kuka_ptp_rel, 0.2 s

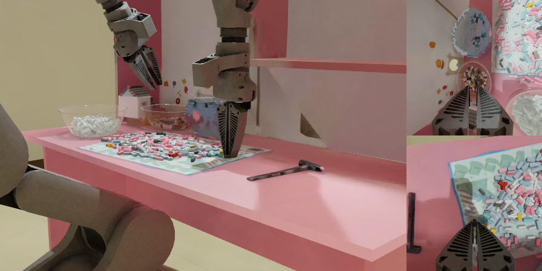R joints 15 -44 -126 -85 -17 41 51, 494 -225 16, -1 1 -100, 10 99 1, 8. L joints -26 50 119 -124 -60 63 -2, 581 169 137, 50 -3 -86, -86 -12 -50, 19. Camera -276 -986 258, 66 73 -19, 74 -67 0

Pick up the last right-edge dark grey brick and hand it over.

R: GRIP(7.2)
L: GRIP(19.0)
